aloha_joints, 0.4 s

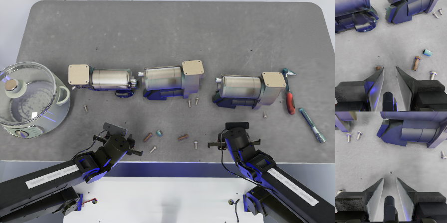R joints 31 55 15 -13 19 21, 230 -234 40, 63 1 -78, 3 -100 2, 28. L joints -49 68 19 -2 -23 -22, 222 136 45, 65 -20 -74, -33 -94 -4, 28. Camera 9 -13 861, 35 0 -94, 0 -100 0
[-0.856, 1.192, 0.338, -0.034, -0.410, -0.378, 0.32, 0.536, 0.968, 0.269, -0.228, 0.331, 0.372, 0.32]

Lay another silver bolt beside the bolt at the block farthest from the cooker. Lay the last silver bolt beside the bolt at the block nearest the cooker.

[-0.992, 1.230, 0.384, -0.058, -0.342, -0.341, 0.32, 0.941, 1.128, 0.364, -0.326, 0.564, 0.782, 0.32]
